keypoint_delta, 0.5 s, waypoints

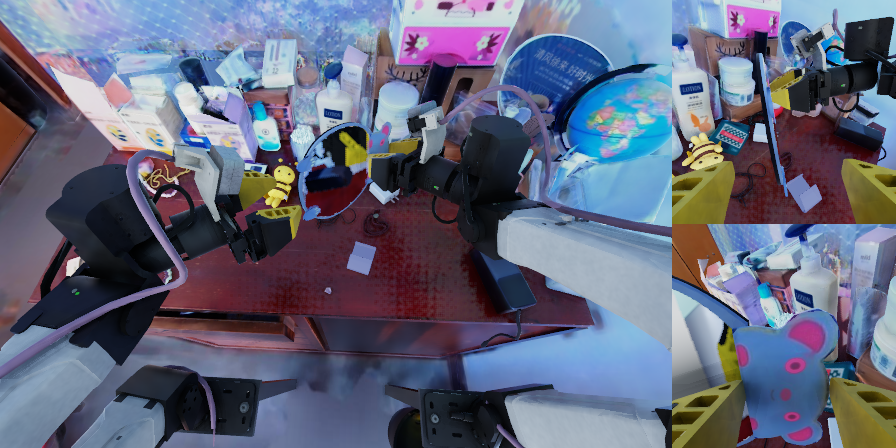R 78 387 343, -70 27 66, 72 24 65, 55. L -83 329 216, 82 19 55, 58 -22 -79, 70. Camera 556, -2 88 47, 100 2 0

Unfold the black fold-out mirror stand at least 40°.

R499486502529493530470470478 L513507513503494498498494505
